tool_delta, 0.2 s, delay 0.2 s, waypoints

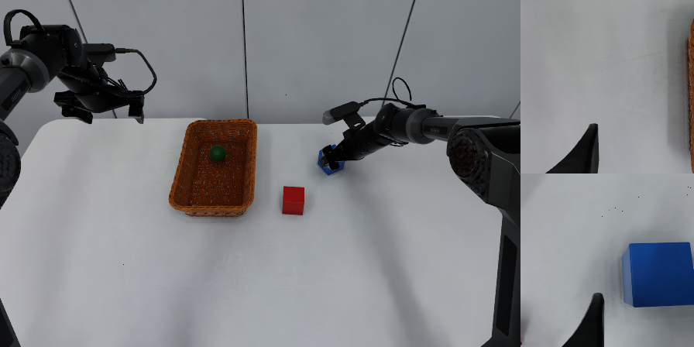R 184 622 614, -27 83 48, 87 0 49, 81. L -302 468 578, -1 92 39, 100 1 1, 99. Camera 690, -1 75 67, 100 1 0

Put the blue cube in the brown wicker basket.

R498504544500500500501 L500500500500500501501
